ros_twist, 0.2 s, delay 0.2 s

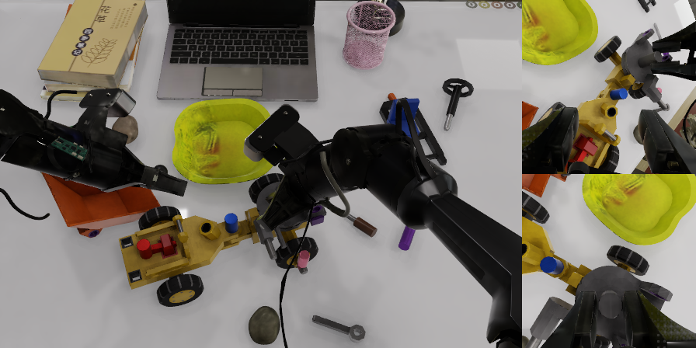R 392 -74 118, 35 35 -87, 74 -67 3, 20. L 382 87 155, 15 -69 -71, -52 -67 53, 49. Camera 6 -37 726, 56 -1 -83, -1 -100 0

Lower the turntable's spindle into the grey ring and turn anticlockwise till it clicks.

right_twist: {linear: {x: 0.000, y: -0.002, z: -0.003}, angular: {x: 0.01, y: 0.00, z: 0.01}}
right_gripper: {position: 0.000}
left_twist: {linear: {x: 0.000, y: 0.000, z: 0.000}, angular: {x: 0.00, y: 0.00, z: 0.00}}
left_gripper: {position: 0.050}
